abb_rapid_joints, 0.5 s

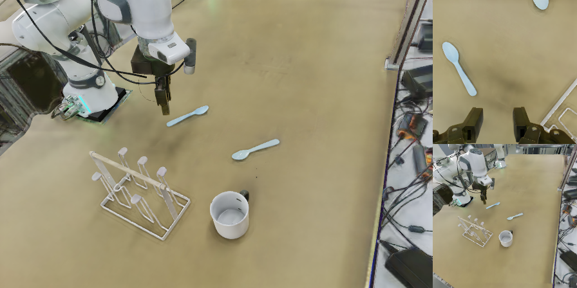R joints -10 -13 1 -149 -5 130 -30, 385 -71 168, -12 -4 -99, 44 -90 -1, 40. Camera 860 -600 750, -35 56 -75, 91 41 -12
MoveAbsJ [-9.8,-12.6,1.3,-149.1,-4.8,130.4,-30.2], vmax, fine, tool0;
g_MoveTo 39.6;

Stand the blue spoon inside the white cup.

MoveAbsJ [-5.4,-11.7,6.9,-153.9,-7.9,134.9,-28.1], vmax, fine, tool0;
g_MoveTo 39.9;
